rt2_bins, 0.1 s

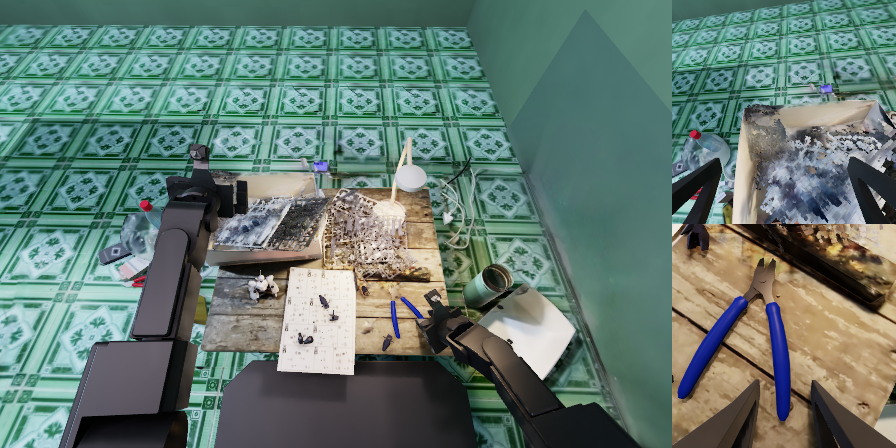R 394 -202 21, 49 30 -82, 52 -85 0, 39. L 612 279 287, 84 9 -54, 2 -99 -13, 99. Base. Camera 219 25 798, 50 0 -86, 0 -100 0

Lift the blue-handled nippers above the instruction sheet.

0 128 129 128 128 128 128 156 128 128 128 128 128 128 3 128 128 128
